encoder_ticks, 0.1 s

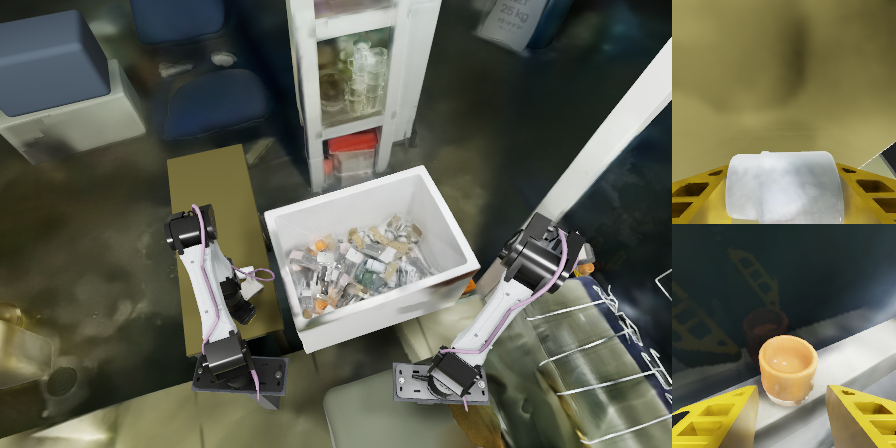R joints -35 127 56 37 55 28, 289 -598 349, -10 -94 -33, -100 9 4, 39. L joints 22 155 47 18 -2 54, 228 322 74, 1 4 -100, -54 -84 -3, 51. Camera -157 3 1281, 51 2 -86, 4 -100 0
1645,3497,2680,2466,2677,2365,39,2298,3806,2587,2255,2026,2667,51

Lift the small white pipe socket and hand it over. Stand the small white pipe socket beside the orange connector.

1721,3384,2568,2499,2662,2343,37,2338,3605,2494,2221,2134,2565,44
